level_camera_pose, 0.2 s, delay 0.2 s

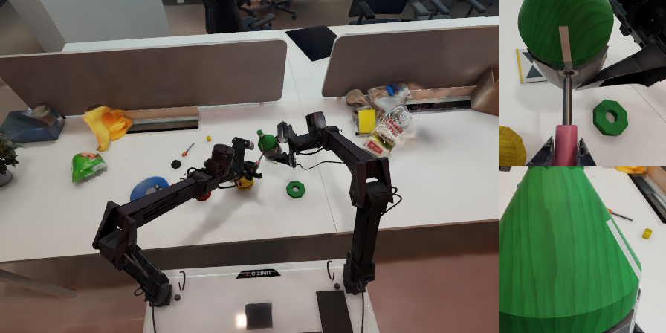R 61 746 587, -92 39 5, 3 -6 100, 68. L 1 730 510, 63 53 56, 76 -31 -57, 14. Camera 913, -2 82 57, 100 2 0
R515686397408539505503494600068 L500682377563553556576469443014

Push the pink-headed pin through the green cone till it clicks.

R515687396408538503502495600026 L504678383564549559576469443000
